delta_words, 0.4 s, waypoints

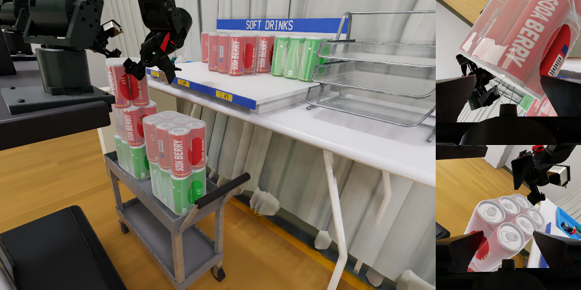R -251 100 759, -73 39 56, 34 -50 80, 86. L -362 104 863, 74 44 -52, 27 51 82, 86. Camera 205, 1 45 89, 100 -2 0

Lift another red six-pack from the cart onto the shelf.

R right 8 down 9 away 6 tipnear 3 cw 3 tipleft 13 L left 4 up 1 near 9 tipnear 1 tipright 3
